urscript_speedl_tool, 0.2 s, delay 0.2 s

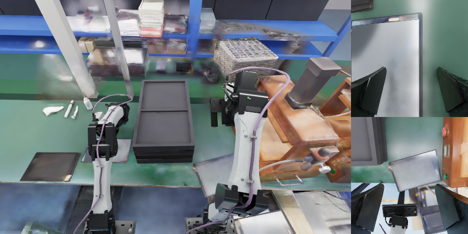R 202 529 427, 2 83 56, 100 -2 0, 87. L -385 837 567, -77 63 -11, 2 20 98, 87. Camera 865, 1 75 66, 100 -1 0

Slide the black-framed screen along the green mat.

speedl(in_tool([0.000, 0.000, 0.000, 0.00, 0.00, 0.00]), a=5) # right
rq_move(0) # right
speedl(in_tool([-0.008, -0.066, 0.006, 0.02, 0.00, 0.01]), a=5) # left
rq_move(0) # left
